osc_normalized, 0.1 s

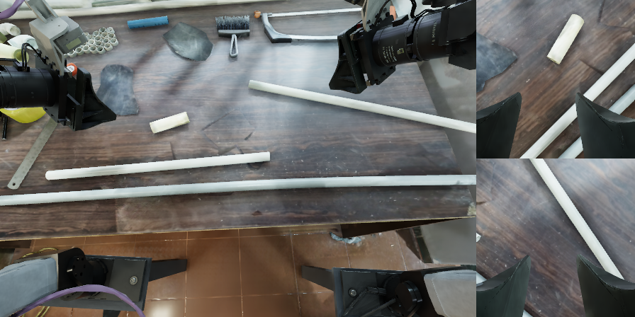R 386 -181 162, 47 50 -73, 69 -72 -5, 48. L 310 278 155, 53 -48 -70, -61 -79 8, 57. Camera 59 -8 540, 37 5 -93, 5 -100 -3

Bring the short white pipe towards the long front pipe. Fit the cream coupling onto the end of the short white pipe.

[0.034, 0.056, -0.049, 0.014, -0.018, 0.067, -0.11, 0.006, -0.023, -0.049, -0.020, -0.019, -0.056, -0.29]
